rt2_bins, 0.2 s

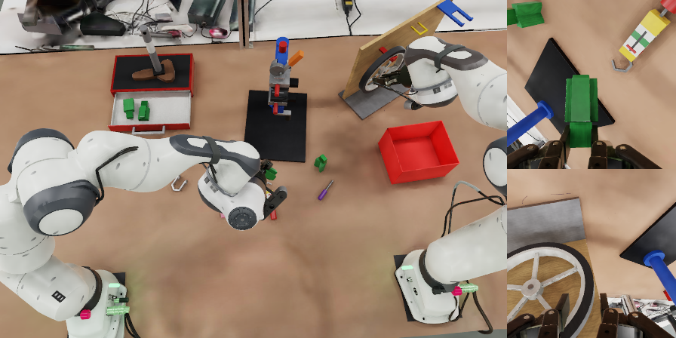R 607 -440 220, 50 42 -76, -47 86 18, 38. L 344 -14 133, 68 -15 -72, -46 67 -58, 25. Camera -164 24 1267, 41 -2 -91, -6 -100 -1

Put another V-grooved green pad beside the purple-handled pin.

0 128 128 128 128 128 128 145 117 112 128 141 118 105 254
